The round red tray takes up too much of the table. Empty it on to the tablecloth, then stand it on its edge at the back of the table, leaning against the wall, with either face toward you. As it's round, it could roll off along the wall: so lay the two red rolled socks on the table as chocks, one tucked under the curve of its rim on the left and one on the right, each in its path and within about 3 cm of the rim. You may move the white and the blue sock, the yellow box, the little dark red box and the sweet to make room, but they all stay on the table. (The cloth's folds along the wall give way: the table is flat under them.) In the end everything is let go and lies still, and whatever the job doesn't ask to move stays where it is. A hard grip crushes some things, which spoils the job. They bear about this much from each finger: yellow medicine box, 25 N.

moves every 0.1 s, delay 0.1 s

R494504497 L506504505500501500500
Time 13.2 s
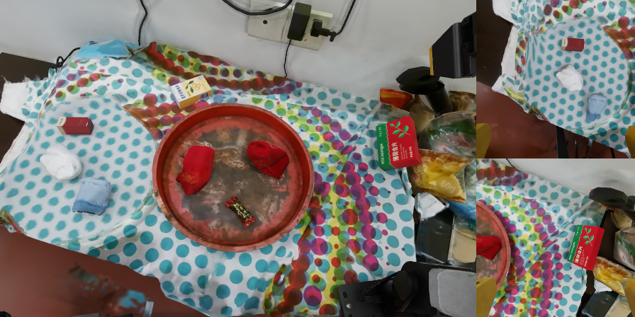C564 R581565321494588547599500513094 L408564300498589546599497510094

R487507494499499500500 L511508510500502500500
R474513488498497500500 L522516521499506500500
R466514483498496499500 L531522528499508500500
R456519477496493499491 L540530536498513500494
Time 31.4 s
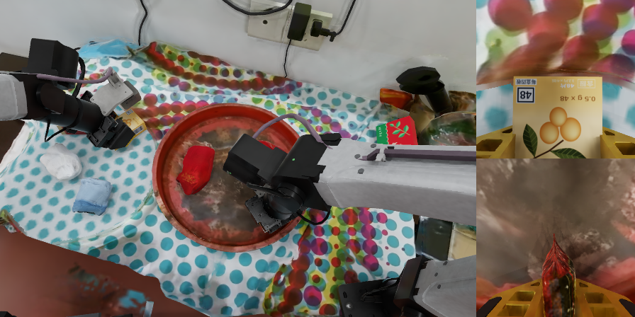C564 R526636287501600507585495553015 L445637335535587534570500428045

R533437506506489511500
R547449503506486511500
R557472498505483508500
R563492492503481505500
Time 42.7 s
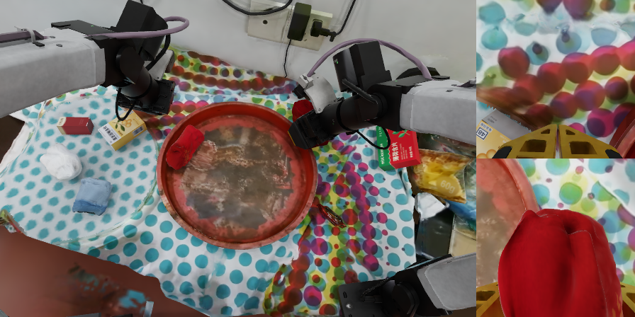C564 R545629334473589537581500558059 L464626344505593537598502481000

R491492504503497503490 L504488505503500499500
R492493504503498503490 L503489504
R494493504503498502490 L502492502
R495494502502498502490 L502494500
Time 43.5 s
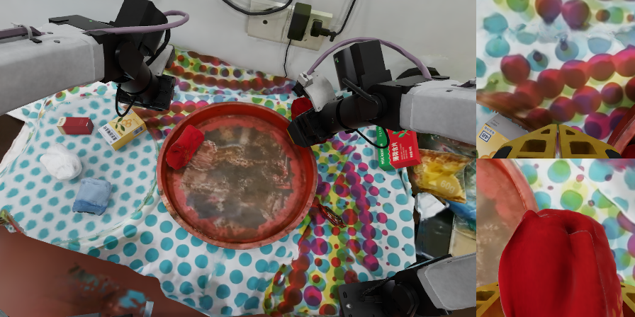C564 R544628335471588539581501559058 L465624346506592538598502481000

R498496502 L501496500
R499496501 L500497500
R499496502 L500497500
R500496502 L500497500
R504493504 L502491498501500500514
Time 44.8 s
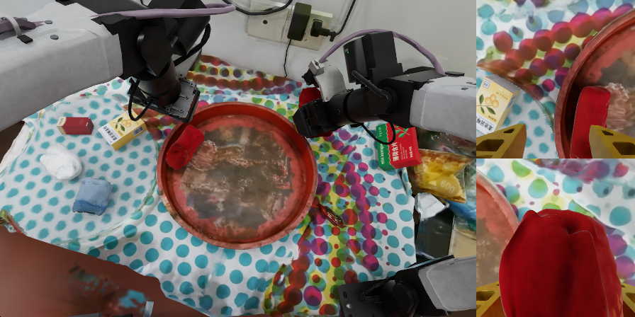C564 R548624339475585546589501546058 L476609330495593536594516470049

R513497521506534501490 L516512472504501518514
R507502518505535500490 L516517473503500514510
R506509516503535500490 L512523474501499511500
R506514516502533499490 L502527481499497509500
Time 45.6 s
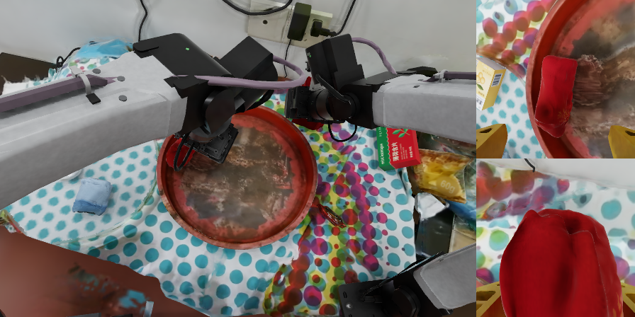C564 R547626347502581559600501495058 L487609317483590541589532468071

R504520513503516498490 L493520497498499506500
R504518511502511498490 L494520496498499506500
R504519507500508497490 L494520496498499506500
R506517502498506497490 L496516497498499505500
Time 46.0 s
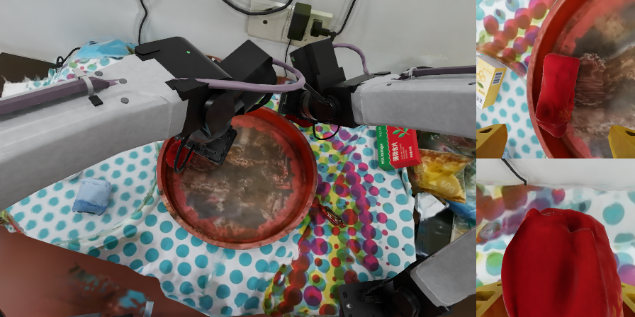C564 R545630351508579561599502484058 L486611317481589541589533469071

R506509503500505497490 L498513499498500504500
R506504504501505497490 L499510500
R506504504501505497490 L499506500
R506505503501505497490
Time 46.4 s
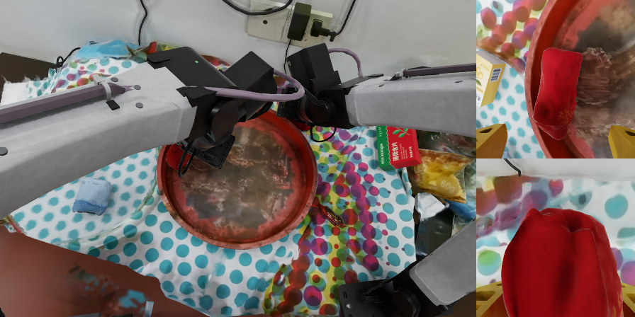C564 R545632351509579560599501483058 L485614317478589539588536468071

R506505503500504498490
R505504503500503498490
R503502502
R503501502
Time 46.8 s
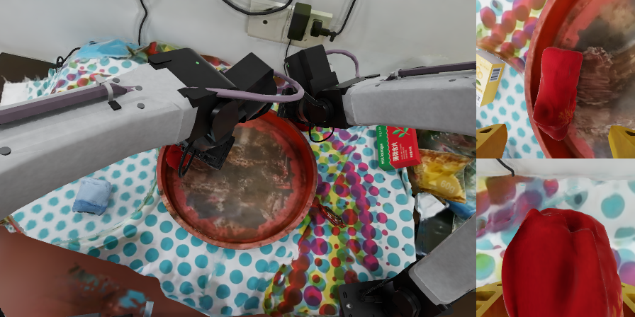C564 R546633351512579560598500481058 L485614317477589539588536468071

R502501501
hold
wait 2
R497502502 L500505499501501500500
R493504505 L499510499501502500500
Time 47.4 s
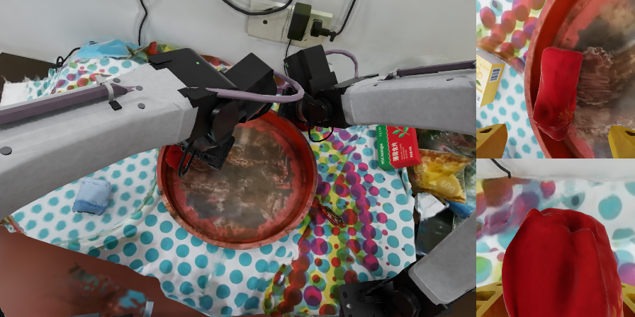C564 R547633351513579560598499480058 L485614317477589539588536468071

R488508508499501500490 L496519498501506501500
R483510509 L496522498502509502500
R478511509 L494521499502510503500
R477511508498501500490 L493516502503509502500
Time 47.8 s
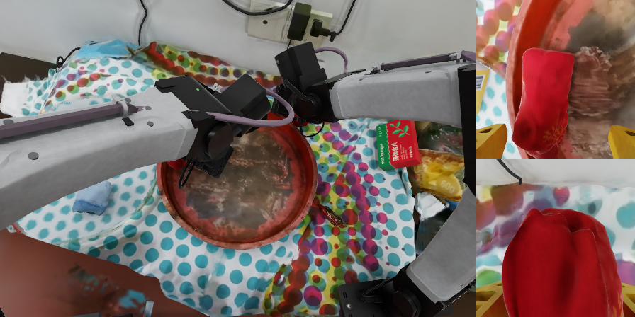C564 R543635356514579560598499479058 L485624317479588542586537464071

R476511507497501500490 L494510505502506501500
R475510505496501500490 L494506506501503501500
R477509503496501500490 L496501507
R478508502497500500490 L495503507
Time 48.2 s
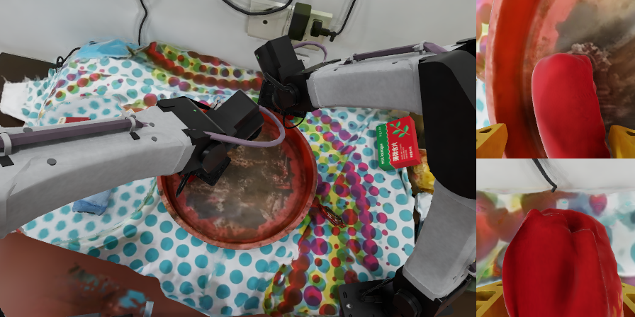C564 R535637360514579559597500477058 L485629317482587545582539458071

R481507500 L493503505
R484507499 L494502504
R488506498 L494501502
R491506497 L495500503
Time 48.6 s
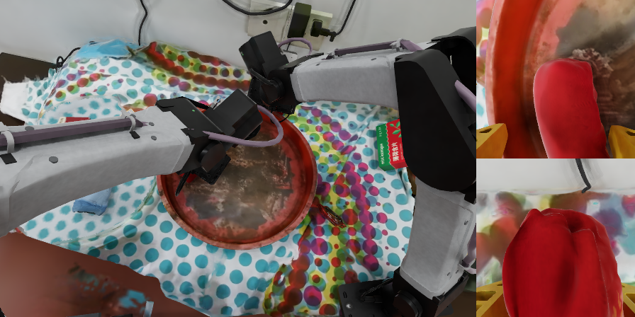C564 R529637362514580559597500476058 L485630318482587545582539458071

R495506495 L495500503
R497506495 L495500503
R498506494 L496500502
R498506494497499499490 L498500501
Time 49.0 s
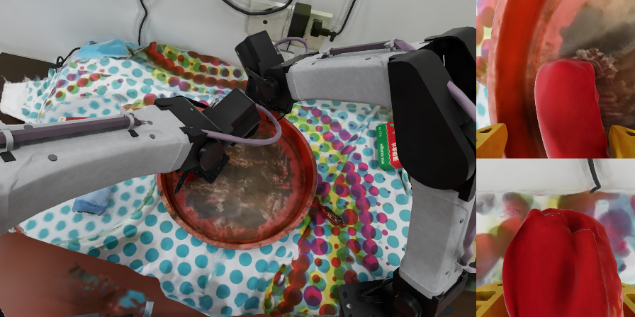C564 R528638363514580559597500476058 L484630319482587545582539459071

R498505494497499499490
R498505495
R498506495
R498505495
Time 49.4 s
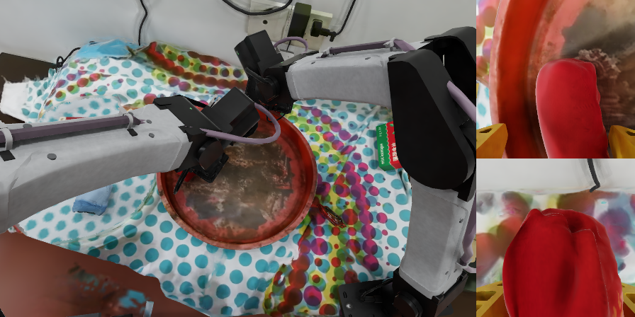C564 R528638363515580558597500476058 L484630319481587545582539459071

R498505495
R498505495
R498505496
R499505497
R499505497
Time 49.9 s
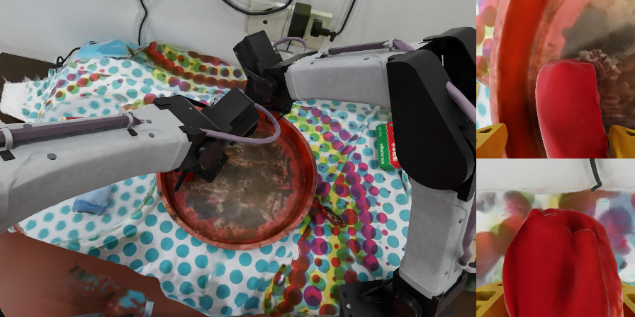C564 R528638363515580558597500476058 L484630319481587545582539459071

R499505497
R500503499499499500526 L501501499500498498500
R500502501499499500526 L502503498500496496500
R498491501499500500521 L504504498501492492500
R496478502 L506505497501489489500
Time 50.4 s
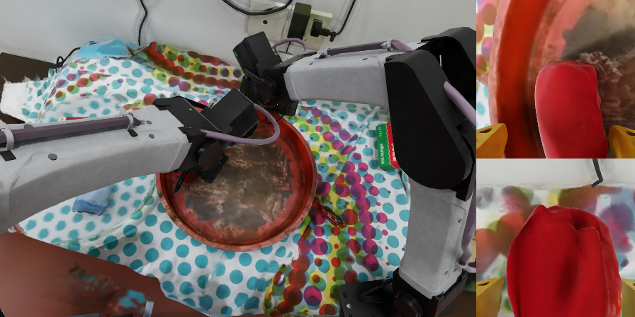C564 R528639362515581557597499476082 L483631319481587545583538460071

R494468499 L506505497500487487500
R493462496504500502500 L507505497500486486500
R493451490505501503500 L506505498501486486500
R492440486507501504500 L506505498501487487500
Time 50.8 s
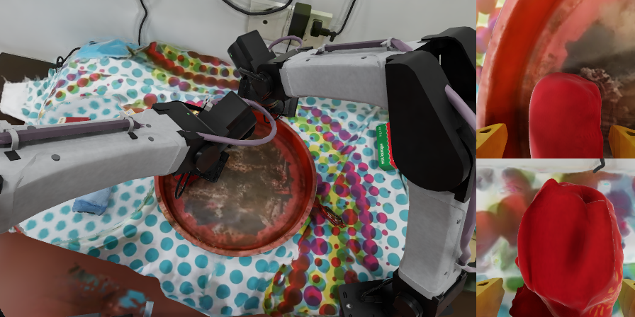C564 R527637358517584552597494478082 L484633319485588545591531471071

R500429484509501506500 L505505499500489489500
R512424482510502506500 L504505501500492491500
R534428476508501506500 L504505502500495493500
R547437471506499505500 L503506501499497495500
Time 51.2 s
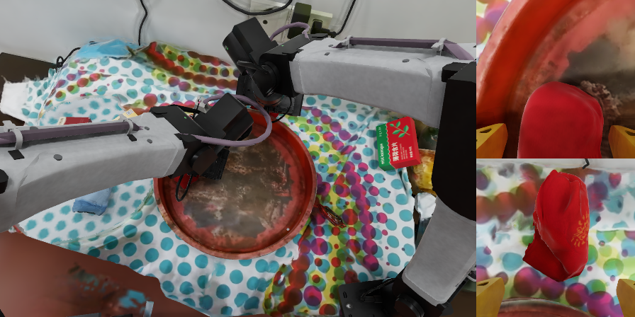C564 R526623349515584552598494481082 L485635319488588546595523481071

R556444470503494504505 L503505499499498497500
R562447474501492503505 L503504498498499497500
R561447476501488502505 L503503498
R558447475500485502500 L504502498
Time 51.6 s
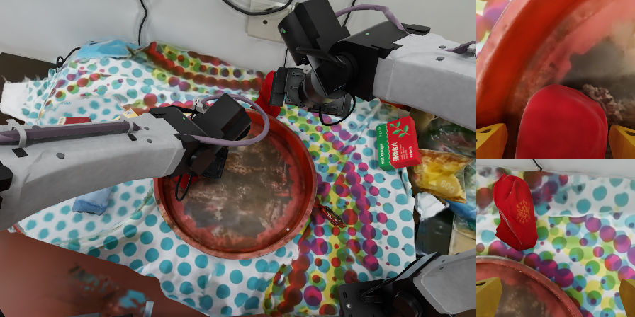C564 R543608338510586551599497486087 L484636320488588546596522483071

R557448474500484502500 L504502498
R555450474500483502500 L504502498
R552450476502483502505 L503502498
R549445479504483502505 L502501499
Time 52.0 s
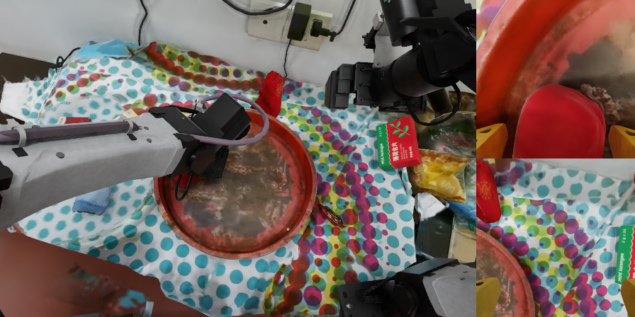C564 R563596328504590543600498497089 L485636319489589545596520483071

R541444485508485502500
R534447487510486501500
R524458491510489501500
R518465493509491500500
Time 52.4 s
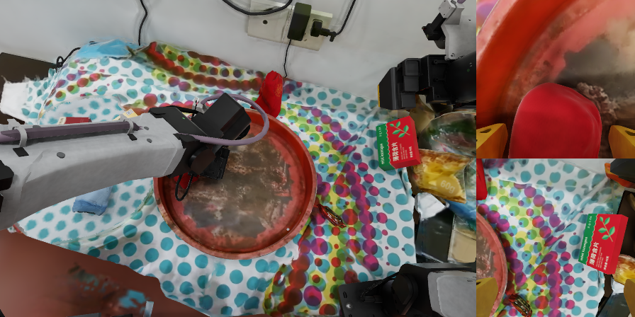C564 R578585322497592540600500507093 L485636319490589544597519483071

R510472497509494500500
R506477499509497500500
R504480500509499500500
R505481500509500499500
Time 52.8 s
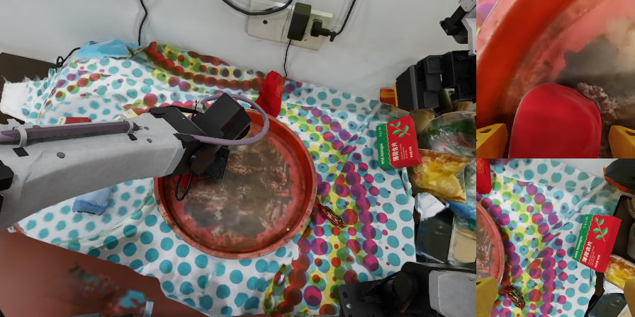C564 R580582321494592540599501513093 L485636319490589544597519483071

R506481499509501499500
R506481499508501499500
R505483500508501499500
R502488501506500500500
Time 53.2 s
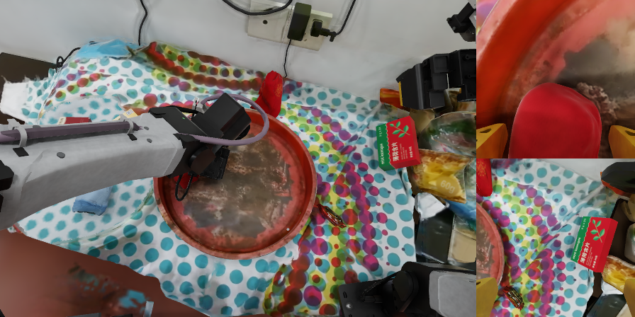C564 R581580320494590543599500513093 L485636319490589544597519483071

R501494501
hold
hold
hold
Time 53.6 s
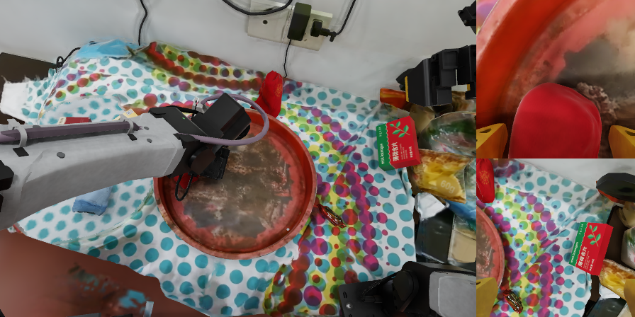C564 R581578320494588547599500513093 L485636319490589544597519483071

hold
L500500500501500501460
L500500500501500501460
L500500500501500501460
L501500499500500500460
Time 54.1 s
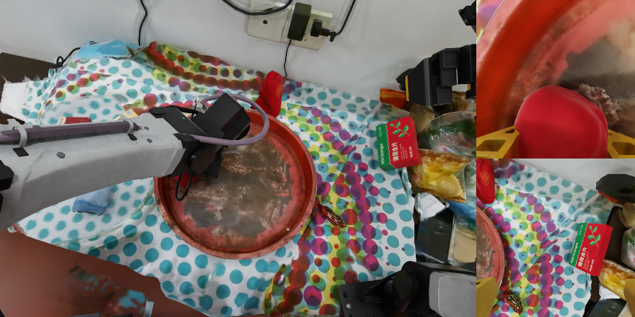C564 R581577320494588547599500513093 L485636319490589545597520483042

L501500499500500500460
L501500499500500500460
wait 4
L503493503
L506486507
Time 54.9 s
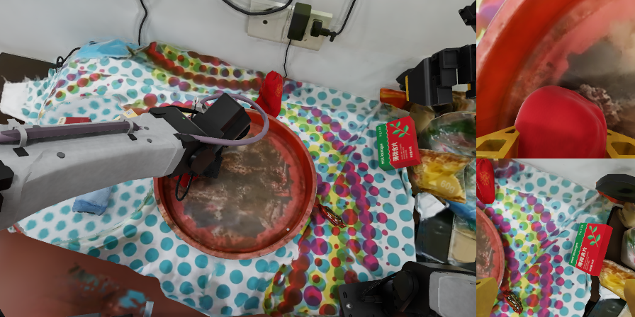C564 R581577320494588547599500513093 L485636319489589545597520483041

L507469507
L510453509502500497490
L508435514504501496490
L505420520506501494490
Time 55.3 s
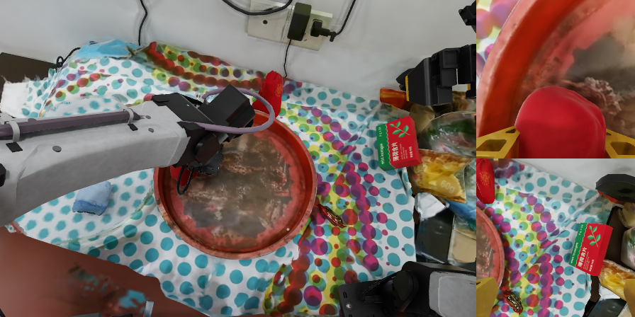C564 R581577320494588547599500513093 L484632319484590540595524482041

L493423539508502493490
L478431557509503492490
L462453564507504494490
L455471561504506497490
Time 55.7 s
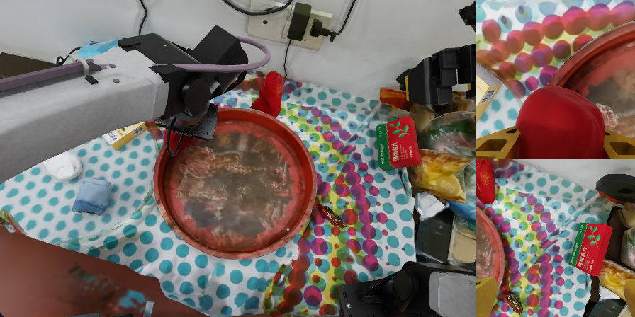C564 R581577320494588547599500513093 L480615331487589543597521485040

L459485561503508498490
L464495565502510499490
L466505565502510499490
L467508565502510499490
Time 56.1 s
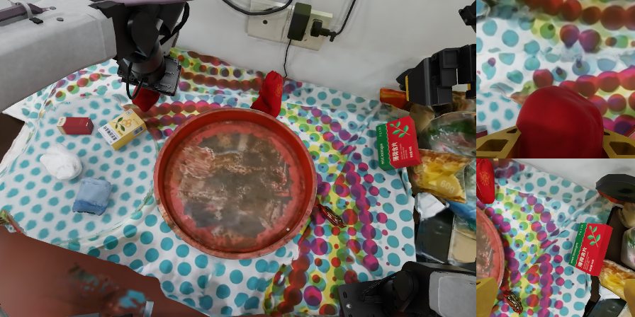C564 R581577320494588547599500513093 L463613351489589545597520486039

L473516557502509499490
L479523551503509499490
L488529537503508499490
L495531527502507499490
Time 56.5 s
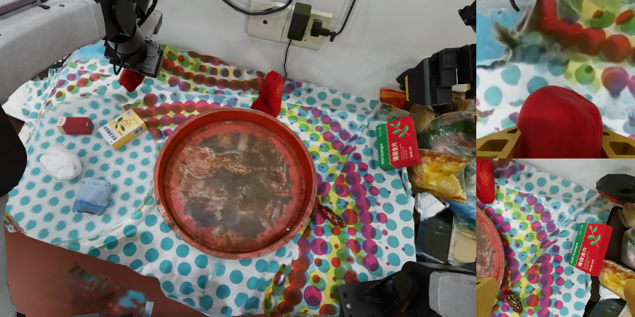C564 R581578320494588547599500513093 L452623369490589546596520482039

L499525518502505499490
L501520514502504498490
L501512511502503498464
L499509507501503499464
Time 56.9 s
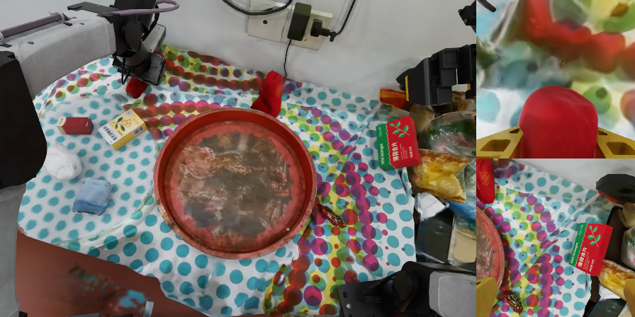C564 R581578320494588547599500513093 L452634374492588546596519479036

L499504505501502499464
L498504503
L498504501
L498504501
